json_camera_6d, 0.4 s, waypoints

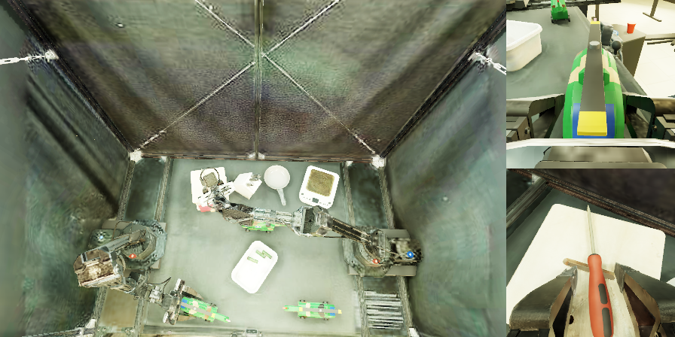R -178 67 1209, -40 -42 82, 87 -45 20, 39. L -211 528 1085, 88 40 25, -28 87 -40, 62. Camera 1244, 0 -43 -90
{"right": {"position": [-0.178, 0.067, 1.209], "rotation": [-0.286, -0.789, -0.544, 0.871, -0.450, 0.197], "gripper": 0.039}, "left": {"position": [-0.211, 0.528, 1.085], "rotation": [0.384, -0.285, -0.878, -0.280, 0.871, -0.405], "gripper": 0.062}}

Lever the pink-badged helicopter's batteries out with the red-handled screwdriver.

{"right": {"position": [-0.178, 0.064, 1.207], "rotation": [-0.285, -0.793, -0.539, 0.873, -0.447, 0.195], "gripper": 0.040}, "left": {"position": [-0.212, 0.528, 1.080], "rotation": [0.368, -0.293, -0.882, -0.283, 0.869, -0.407], "gripper": 0.063}}
